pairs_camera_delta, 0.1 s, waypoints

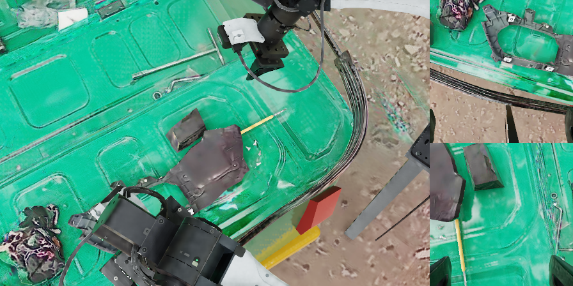R 63 -172 1115, -47 50 72, -37 -86 36, 74. L -110 156 821, -34 10 94, 66 -69 31, 98. Camera 1118, 0 -41 -91

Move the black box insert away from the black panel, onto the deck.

R: position x=-108 y=+73 z=+34 rotation rx=+0.2 ry=-10.7 rz=-14.6 grip=+1
